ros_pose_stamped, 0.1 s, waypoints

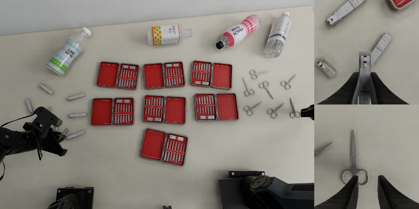R 238 -574 45, 20 1 -98, 1 -100 -1, 24. L 230 341 64, 13 -15 -98, -63 -78 3, 12. Camera 156 -4 702, 24 -1 -97, -9 -100 -1
right_pose: {position: {x: 0.2375, y: -0.5740, z: 0.0445}, orientation: {x: -0.995, y: -0.005, z: -0.099, w: 0.006}}
right_gripper: {position: 0.0241}
left_pose: {position: {x: 0.2303, y: 0.3411, z: 0.0637}, orientation: {x: 0.939, y: -0.329, z: 0.086, w: 0.047}}
left_gripper: {position: 0.0124}

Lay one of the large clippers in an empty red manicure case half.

right_pose: {position: {x: 0.2446, y: -0.5669, z: 0.0367}, orientation: {x: -0.995, y: -0.005, z: -0.101, w: 0.003}}
right_gripper: {position: 0.0246}
left_pose: {position: {x: 0.2400, y: 0.2712, z: 0.0733}, orientation: {x: 0.954, y: -0.286, z: 0.082, w: 0.037}}
left_gripper: {position: 0.0000}
